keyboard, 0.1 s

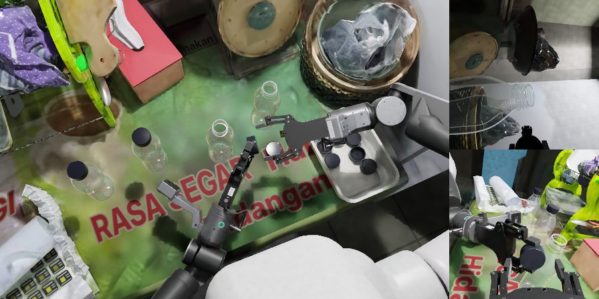R 89 896 281, -96 21 -19, -25 -27 93, 62. L 54 905 269, 40 -34 85, -14 -94 -31, 39. Camera 1104, 0 96 28, 100 0 0

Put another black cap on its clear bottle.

R> a2 s1 x1 L> x39
